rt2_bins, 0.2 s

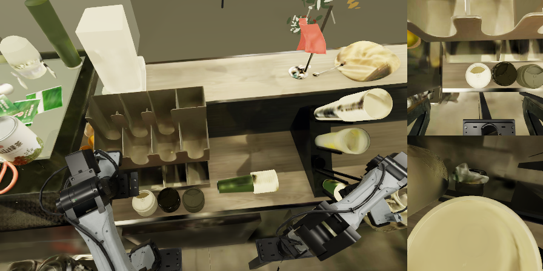R 100 -481 206, -2 -23 -97, -15 96 -22, 79. L 189 298 325, 49 2 -87, 1 -100 -2, 98. Camera -101 48 962, 57 -3 -82, -9 -100 -2

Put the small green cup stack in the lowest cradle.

0 129 128 128 128 127 128 1 128 128 128 128 128 128 0
